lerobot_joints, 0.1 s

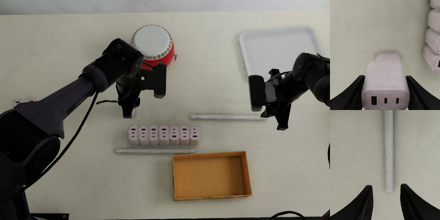R joints -8 110 -70 13 57 -100, 347 -267 92, 0 17 -99, 100 4 0, 29. L joints -34 116 -91 5 67 55, 358 102 110, 6 3 -100, -100 -3 -6, 43. Camera 17 -13 858, 38 3 -93, 5 -100 -1
{"right_j1.pos": -8.1, "right_j2.pos": 109.5, "right_j3.pos": -69.5, "right_j4.pos": 13.1, "right_j5.pos": 56.9, "right_j6.pos": -99.8, "right_grip.pos": 29, "left_j1.pos": -34.2, "left_j2.pos": 116.4, "left_j3.pos": -91.3, "left_j4.pos": 4.9, "left_j5.pos": 66.6, "left_j6.pos": 55.3, "left_grip.pos": 43}

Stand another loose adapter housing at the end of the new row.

{"right_j1.pos": -8.1, "right_j2.pos": 109.5, "right_j3.pos": -69.5, "right_j4.pos": 13.1, "right_j5.pos": 56.9, "right_j6.pos": -99.8, "right_grip.pos": 30, "left_j1.pos": -36.4, "left_j2.pos": 118.5, "left_j3.pos": -95.1, "left_j4.pos": 5.1, "left_j5.pos": 67.4, "left_j6.pos": 52.1, "left_grip.pos": 33}
